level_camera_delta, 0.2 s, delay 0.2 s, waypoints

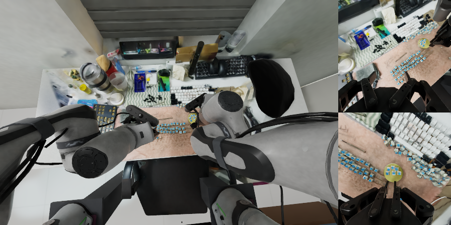R 187 669 90, 1 100 -4, 83 1 56, 19. L -80 592 73, 22 91 34, 86 -1 -52, 88. Camera 714, 4 98 21, 100 -4 0

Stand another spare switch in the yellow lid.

R549498404497467502511 L500500500500500500501
